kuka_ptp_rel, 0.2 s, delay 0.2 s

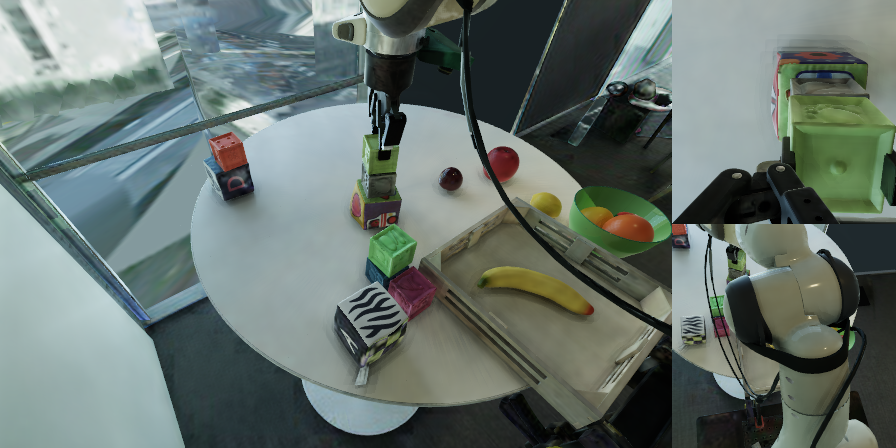R joints 11 35 -5 -84 4 119 -60, 706 91 175, 0 0 -100, -91 40 0, 49. Camera 324 438 505, 58 -38 -72, -55 -83 -1

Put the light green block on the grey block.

PTP_REL {A1 0.06, A2 -0.04, A3 -0.01, A4 -0.06, A5 0.01, A6 0.03, A7 0.04}
GRIP(8.6)
